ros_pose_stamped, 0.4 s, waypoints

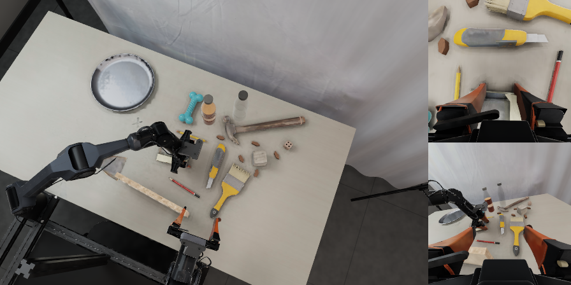R 178 -272 174, 96 13 -26, 7 -97 -21, 100. L 370 -138 15, 3 -38 -92, -100 -9 1, 55. Camera 117 -346 1242, 27 12 -96, 40 -92 0
right_pose: {position: {x: 0.1781, y: -0.2719, z: 0.1736}, orientation: {x: -0.793, y: 0.036, z: -0.598, w: 0.106}}
right_gripper: {position: 0.0998}
left_pose: {position: {x: 0.3704, y: -0.1382, z: 0.0149}, orientation: {x: 0.726, y: -0.659, z: 0.140, w: 0.135}}
left_gripper: {position: 0.0555}

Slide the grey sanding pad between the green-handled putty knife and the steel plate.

left_pose: {position: {x: 0.3553, y: 0.0237, z: 0.0185}, orientation: {x: 0.737, y: -0.666, z: 0.086, w: 0.082}}
left_gripper: {position: 0.0549}
